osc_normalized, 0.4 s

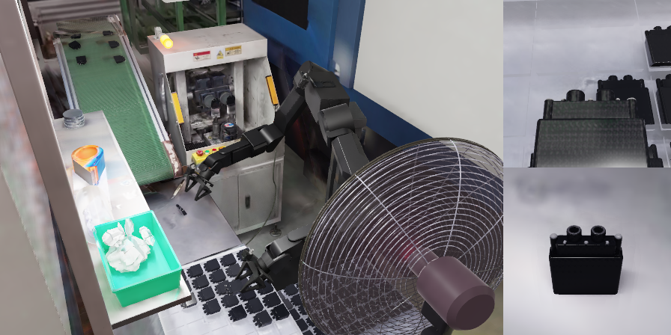R 556 -11 29, 62 39 -68, 54 -84 1, 78. L 393 598 112, 79 23 -57, 27 -96 -1, 48. Camera 468 1565 1235, -9 -82 -56, -99 11 0

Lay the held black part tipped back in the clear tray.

[0.000, 0.000, 0.000, 0.000, 0.000, 0.000, -0.57, 0.064, 0.093, -0.202, -0.027, 0.009, 0.014, 0.25]
